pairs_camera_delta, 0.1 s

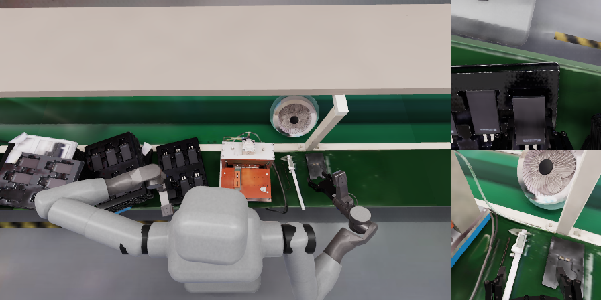R 412 124 1077, -31 -51 80, 93 -35 14, 70. L -270 193 1171, 0 36 93, -97 23 -9, 41. Camera 1206, -1 -36 -93

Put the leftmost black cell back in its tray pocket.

L: position x=+1 y=+1 z=+2 rotation rx=+0.0 ry=+0.1 rz=-0.1 grip=-11
